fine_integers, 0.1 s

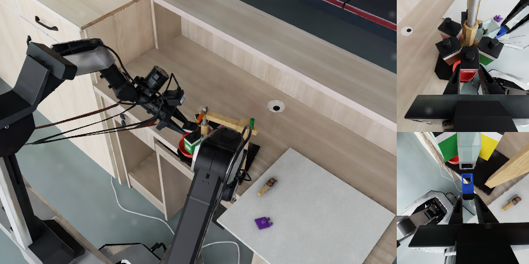R 396 -140 112, 45 54 -71, 78 -62 2, 23. L 459 28 135, 30 -76 -57, -93 -38 2, 34. Camera -151 -547 1073, 50 43 -75, 65 -76 0
39591,-14007,11223,-23815,-11546,-9860,2350,45943,2777,13511,19942,-13242,10198,3385

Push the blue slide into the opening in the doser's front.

40116,-13388,11550,-23715,-11532,-9924,0,45949,2773,13524,19946,-13240,10210,0
